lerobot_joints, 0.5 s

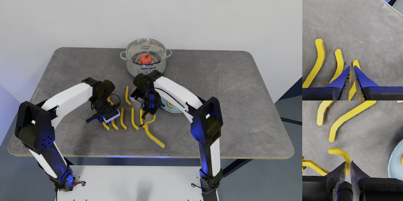R joints 41 112 101 -77 2 -17, 293 -62 110, -1 -2 -100, 86 -51 0, 6. L joints -26 99 75 -70 7 118, 257 150 80, -15 -9 -98, -59 81 2, 3. Camera -151 -42 852, 57 -1 -82, 0 -100 2
{"right_j1.pos": 40.5, "right_j2.pos": 112.2, "right_j3.pos": 100.5, "right_j4.pos": -77.3, "right_j5.pos": 2.3, "right_j6.pos": -17.2, "right_grip.pos": 6, "left_j1.pos": -26.4, "left_j2.pos": 99.4, "left_j3.pos": 75.2, "left_j4.pos": -69.7, "left_j5.pos": 7.3, "left_j6.pos": 118.0, "left_grip.pos": 3}

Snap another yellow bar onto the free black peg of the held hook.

{"right_j1.pos": 40.5, "right_j2.pos": 112.2, "right_j3.pos": 100.5, "right_j4.pos": -77.3, "right_j5.pos": 2.3, "right_j6.pos": -17.2, "right_grip.pos": 0, "left_j1.pos": -16.7, "left_j2.pos": 115.6, "left_j3.pos": 89.6, "left_j4.pos": -76.3, "left_j5.pos": 5.2, "left_j6.pos": 158.5, "left_grip.pos": 30}
